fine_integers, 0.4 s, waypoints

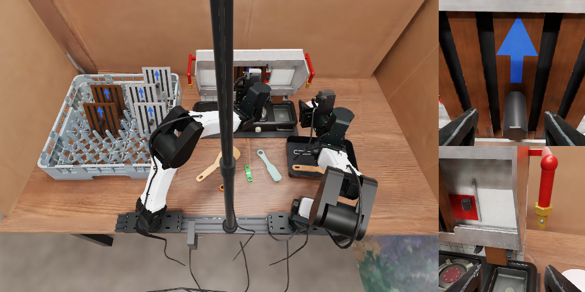R 373 -290 241, 97 18 -15, 18 -98 -1, 42. L 473 -89 231, 98 0 -21, 0 -100 1, 48. Camera -196 12 880, 52 1 -86, 1 -100 -1
37305,-29022,24125,-22882,-2014,-19572,4163,47325,-8910,23099,24415,98,19717,4757

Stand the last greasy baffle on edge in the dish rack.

37286,-29052,24224,-22887,-2001,-19594,4180,47950,-8906,23082,24506,123,19782,4784
